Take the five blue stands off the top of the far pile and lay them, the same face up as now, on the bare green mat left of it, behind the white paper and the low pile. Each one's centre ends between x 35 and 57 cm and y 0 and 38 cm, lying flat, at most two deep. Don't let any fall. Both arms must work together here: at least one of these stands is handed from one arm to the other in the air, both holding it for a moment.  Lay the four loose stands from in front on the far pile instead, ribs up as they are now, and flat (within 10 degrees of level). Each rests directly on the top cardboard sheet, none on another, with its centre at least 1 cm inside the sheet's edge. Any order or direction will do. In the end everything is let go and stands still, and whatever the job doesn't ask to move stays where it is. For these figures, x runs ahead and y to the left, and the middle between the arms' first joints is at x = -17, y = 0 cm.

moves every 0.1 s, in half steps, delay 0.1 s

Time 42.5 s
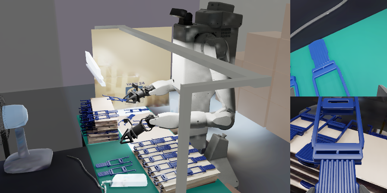C520 R463688736419513442441484579038e608669804 L464709622417554488503526596071e618680637

R560512502506478524490 L526472526478530512500
R550508491507478525490 L526474526478530512500
R542506483509476526490 L525476528478530510500
R532502469514476525490 L525476528478530510500
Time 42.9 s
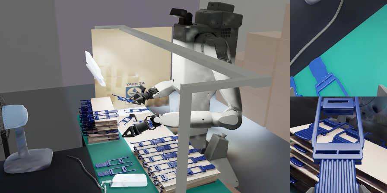C520 R475690735429500430433468567038e612664812 L468702629410544500521543588071e626675625

R521500462516478523490 L526472526478530512500
R509494453518480524490 L525472528476530512505
R501490446518480524490 L525476528476532510505
R491488443520482524490 L525474530478532510500
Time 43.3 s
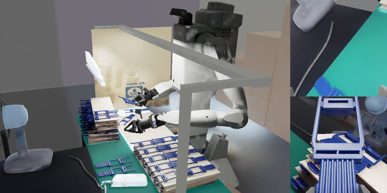C520 R478689728439499421431452554038e608665814 L472697634408537511532557576074e630669616

R488488440520482524490 L524472526478530510500
R485486437521482523490 L523472527478530512500
R483486437523482523490 L523472529478530512500
R482488439523484523490 L523474527476530510500
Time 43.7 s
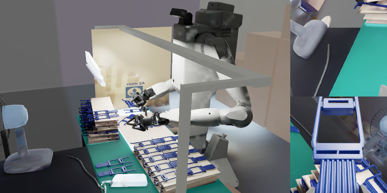C520 R476687714450503413435433535038e597669813 L477691640409531527541572556075e633662605

R482486439521484523490 L521470527476530512500
R483488437521484523490 L520468526478530512500
R481488436523484523490 L520470526478530512500
R480488440521484521490 L521472529478530512500
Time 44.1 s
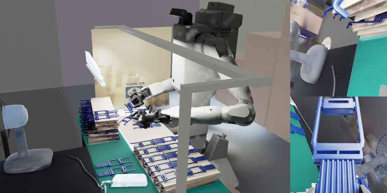C520 R474685701460509409444419517038e586673811 L481685646413529541544583535075e633656597

R481486449519486520490 L518474524480526511500
R485492465515492515490 L512482516486518506500
R487494471511494512490 L511486513488516505500
R493498473510492509490 L510488515490516505500
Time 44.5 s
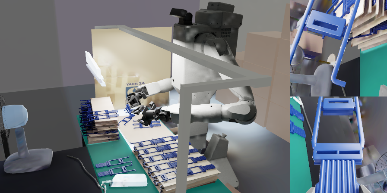C520 R471682693465514407452413506038e577676809 L483681650418528549543588521075e632652593

R494500476510492509490 L511488513490514505500
R490498483508496509490 L508490509491510504500
R492498485507496506490 L508492509493508502500
R496500491505496504490 L504496507496506501500
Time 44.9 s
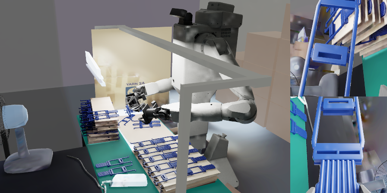C520 R470682688468517407456410499038e573677807 L485678652421529554541590512075e631649590

R497502489505496504490 L504498507496506501500
R497502489505496505490 L506498508495506503500
R496502486507496506490 L506496508493508502500
R496502491505498504490 L504496507496506501500
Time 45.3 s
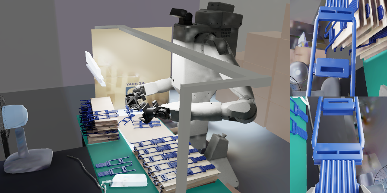C520 R470682686470519407459409495038e570677807 L486678653423529557540591508075e631649589

R497502495 L501496502
hold
R502504501
R500504500
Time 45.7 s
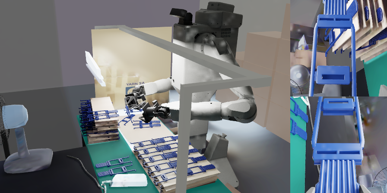C520 R469681685470520407460409494037e569677806 L486677654424529558540591507075e631648589

hold
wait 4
L489504516
L481508530
L466508546499496502500
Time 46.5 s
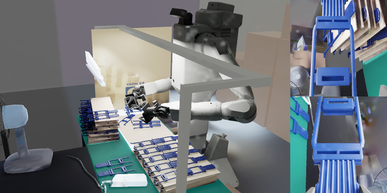C520 R469682685470520407460409493037e569677806 L486678655425531558541591505075e630649589

L461506549
L468504539
L470502525
L472506517
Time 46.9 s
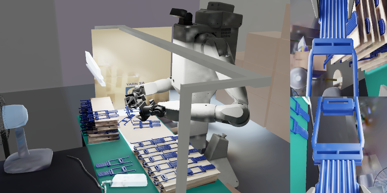C520 R469682685470520407460409493037e569677806 L480680665424530557540592506075e624657596

L473506515
L479504517
L481504515500498500500
L486504506
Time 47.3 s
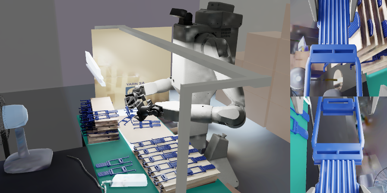C520 R469682685470520407460409493037e569677806 L477681667423530557540592505075e621660598

L486502504
L487504502
L482506503
L484506506
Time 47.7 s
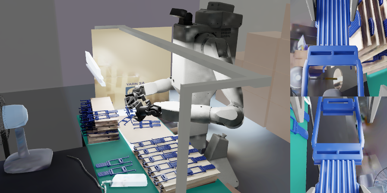C520 R469682685470520407460409493037e569677806 L474682667423531556540591505075e619662600

L488502505
L494500500
L498500499501498498460
L498500499501498498460
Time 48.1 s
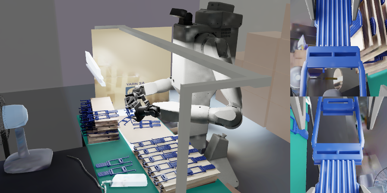C520 R469682685470520407460409493037e569677806 L473682668423531556540591505062e617662601

L498500501502498501468
L498502499502500501474
L498500501502500501474
L498498501502500501474
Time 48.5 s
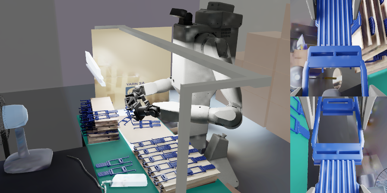C520 R469683685470521407460409492038e569677806 L473683668423531556540591505056e617662601

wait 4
R500500500500500500525
R500500500500500500525
R502500501500500500522
R502502501500500500505
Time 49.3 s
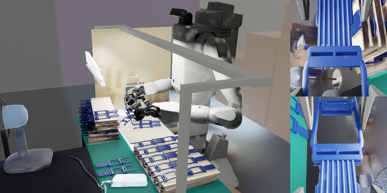C520 R469682685470520407460409493061e569677806 L473682668423530556540591506056e617663601

hold
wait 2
R514494510
R527488520
R538494542498506493500 L494504492503494497490
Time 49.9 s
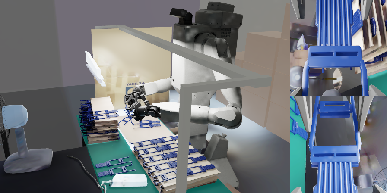C520 R471681685470520407460408493061e570677807 L473682668423530556540591506056e617663601

R535506560497512489500 L488508484505488495490
R526518570496518484500 L478514475513480491490
R522526569495520480500 L473518470519476491490
R515526571493522479505 L472522467522474488490
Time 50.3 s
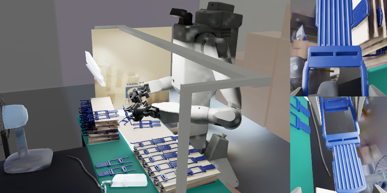C520 R475681697463520409453412500061e581673814 L469683664419530550542590515056e617664603

R513524570491522479505 L474524468520474487490
R514526568491522479505 L472520467520474489490
R516526567493522479500 L469520468520474489490
R516524567493522481500 L469522468522474490490
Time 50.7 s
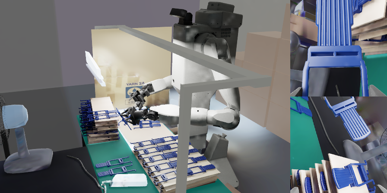C520 R477685711452521415443419512066e593668818 L463687657413531539545583534056e616668609

R514524568491522481500 L469522468522474490490
R514526568491522479500 L472520467520472489490
R513526570493522479500 L472520467520472489490
R514524568493522481506 L471520469522474490490
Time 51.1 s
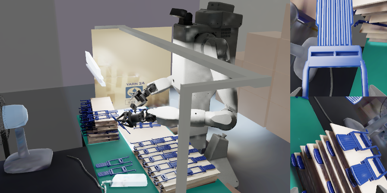C520 R478689724443523421436428526066e604663820 L457691650409533527542574553056e614673616

R514524568491522481506 L471522469522474490490
R514526568491522479500 L471522469520474489490
R512526568493522479500 L473520471522472490490
R512526568493522481500e550484479 L474522474522472490490
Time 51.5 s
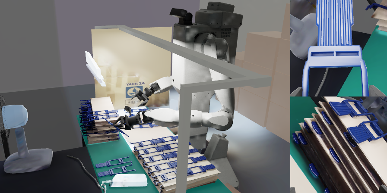C520 R480694738435527429432439540071e613658819 L452696643408538515536562570056e610677624

R512526566493522481500e552486471 L472522473522474490490
R514528568491524479500 L474524476522474490490
R514530566491524479500 L475522472519472491490
R514530568493522479500 L479524477519474491490
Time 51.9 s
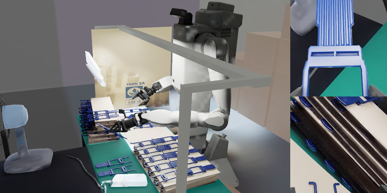C520 R481698753427533440433451556071e623655815 L447701635410544501524548585056e605681635

R514530566493522481500 L480528484522474490490
R512530568493522481500e536500454 L482530482522474490490
R514532568491522479500e535506443 L484530485522474490490
R512532568490524478505 L489532488522474490490
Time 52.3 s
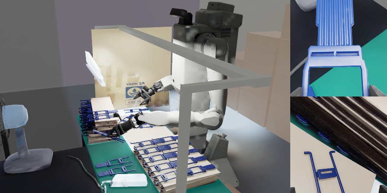C520 R483703768423540450436463568071e628654811 L444708631414551492511534593056e599683645

R513530564491524481505 L490536491522472490490
R510530565493522481500e517508455 L495540496522474490490
R512532568493522481500e515514446 L497542503522474490490
R513534564491524481500 L503546505520474489490e473502573
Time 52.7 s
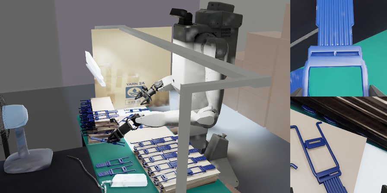C520 R485709782422549460444474579075e632655803 L443715629421559483495521598056e593684656

R508528560491522481500 L505548505522474490490
R509528563491522481500e499514466 L507552512522474490490
R507528569493522481500e496518463 L509554513522474490490
R510530561490524483500 L507556510520476489490
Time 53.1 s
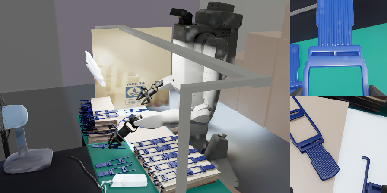C520 R486714794423556468453484587075e633656798 L444723628428566478480511597056e589684667

R509528550490520483500 L505552512519480491490e481496524
R504518537495514488500 L502534509512488495490e490498497
R503516532496510493500 L499524502505494497490
R504516530494510492500 L504522487501494498490
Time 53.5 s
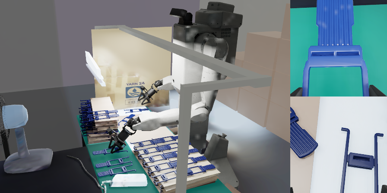C520 R488718804426562475463492592075e631659794 L445732631434572478469501595056e585683673

R504518528495510490500e490514483 L502524492502494499490
R503514526498508493500e490512483 L502522501e502502478
R501510513497506495500 L498514506504498499490e506502473
R504514507497504495500 L498510499
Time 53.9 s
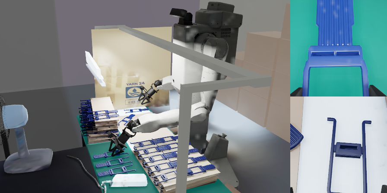C520 R488721809428565478468497595075e630661793 L445737633436574478467499594056e585683672

R502514507 L504510480
R502514509499504498500 L503510488
R502512509 L503512497e507502477
R502512509499504498500 L501512498e506502471
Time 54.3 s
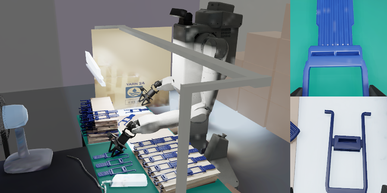C520 R489724810428567479470498595075e629661792 L446738630436574477466500594056e585683669

R502510507 L502508492
R501504504 L502502486
L504502493
L501502496
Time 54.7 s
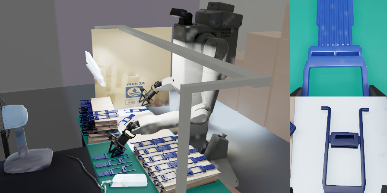C520 R489725811429567479471499596075e629662792 L445739630436573477466500594056e585683666

L501502496
L503502497
L503502497
L503502497
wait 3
R486512498499502504496 L500500500500500500514
R471522498498502506500 L500500500500500500513
R455534496497502510500 L500500500500500500512
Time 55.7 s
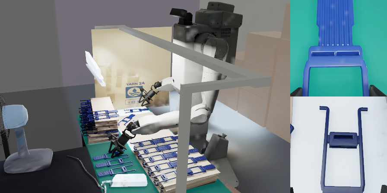C520 R488726812428566480472499596073e627663791 L446739630436573477466500594062e585683666

R444538492496502513500
R445546488497502512500 L501482502e509502482
R448546492497502510500 L505464504e514502479
R466534495e468514516 L512442503
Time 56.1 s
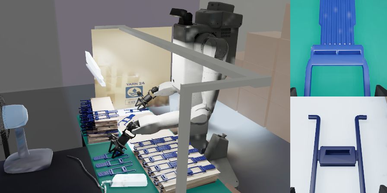C520 R479735811423560480474500597072e620668789 L446738630436574477465500594068e586683665

R482524499e483504522 L518430501
R491514502 L518438509
R496508507 L519456514
R499504502 L516466511e520502487
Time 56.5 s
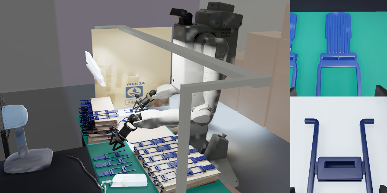C520 R475740809422559479474500597072e615670791 L448725630436573476466501594068e590684664

R500500500502500501460 L510482507e513502483
R499498502502500501460 L505494504
R499498502500500500472e501496511 L504500495
R500500500500498500474e501496511
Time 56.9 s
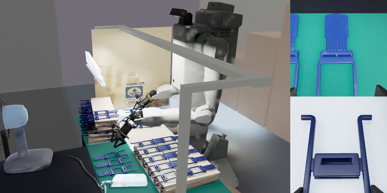C520 R475740810422559480475500597056e615670791 L450721631436573477465500594068e592684662

R498498501502498501474
R500500500500500500474
R499488496
R495476490
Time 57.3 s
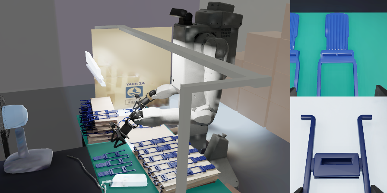C520 R475739810422559479474500597056e615670792 L450721631436573477465500594068e592684662

R492464485
R490464485
R493470488e507494510 Le504500478
R495476490e507494512 Le503500474
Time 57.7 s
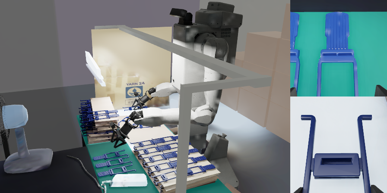C520 R473733808421558480475499597056e616670792 L450722632436573476465500594068e592684661

R498482491
R495484496 L496494493
R495484495 L495496503
R495484495 L497498503
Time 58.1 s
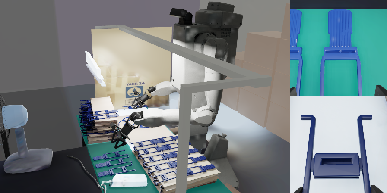C520 R472730806422559479474500597056e617669793 L451722631437573476465501594068e593684659

R495484495 L498500506e503498476
R495486495 Le503498474
R499492498 L502500494
R499496498 L501498490
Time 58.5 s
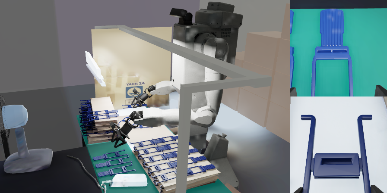C520 R472727805422559479474500597056e617669793 L450722631436573477466500594068e593684657

hold
L500502506
hold
hold
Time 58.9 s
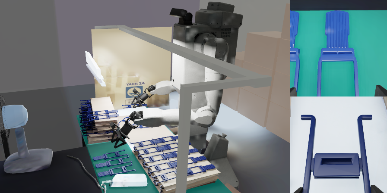C520 R472727805422559479474500597056e617669793 L450722632436573477466500594068e593684656

hold
hold
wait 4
R495482496
R488464492501500502490
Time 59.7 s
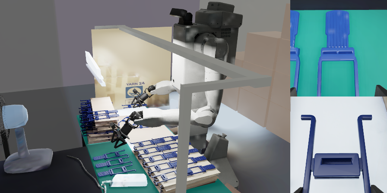C520 R472727805422559479474500597056e617669793 L451722631436573476466500594068e593684656

R474430482500500506490
R463408477498500506490
R451398474498500506490
R444398470500500508490
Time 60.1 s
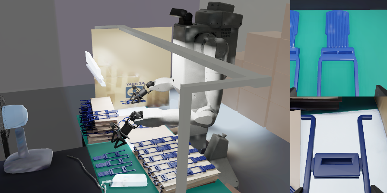C520 R468714801421558479475500597056e616669793 L451722631436573476466500594068e593684656

R433402464500500508490
R428410461e439526510
R424428462e430526511
R425440458
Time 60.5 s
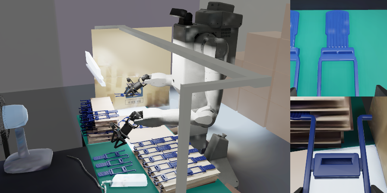C520 R456697796419556480476499597056e607673793 L451722631436573476466500594068e593684656

R431458464
R435468467
R434480469
R432488470500502500490
